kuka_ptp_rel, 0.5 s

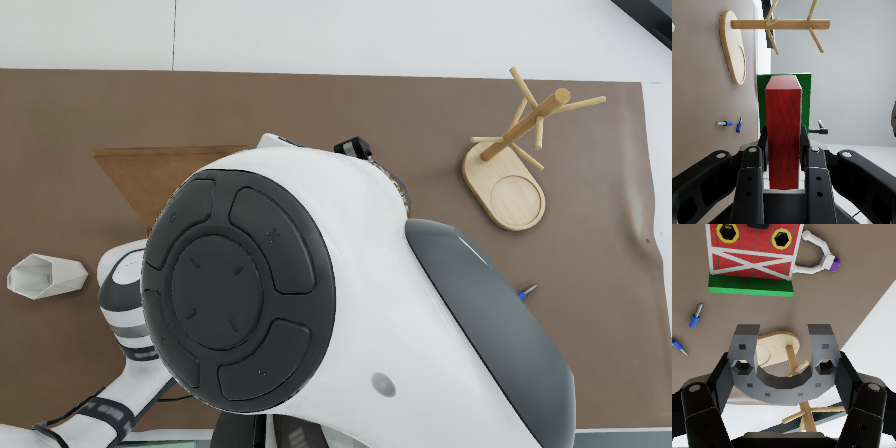R joints 42 16 -3 -74 -23 91 -68, 554 -68 337, 27 -28 -92, 92 34 17, 72. L joints -12 9 -14 -127 -110 116 50, 528 -6 190, 18 -98 -7, 2 -6 100, 28. Camera 462 0 751, 15 -2 -99, 1 -100 2

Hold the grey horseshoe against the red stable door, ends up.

R: PTP_REL {A1 -3.97, A2 0.44, A3 1.09, A4 -3.15, A5 10.30, A6 3.77, A7 1.91}
R: GRIP(32.1)
L: GRIP(0.0)
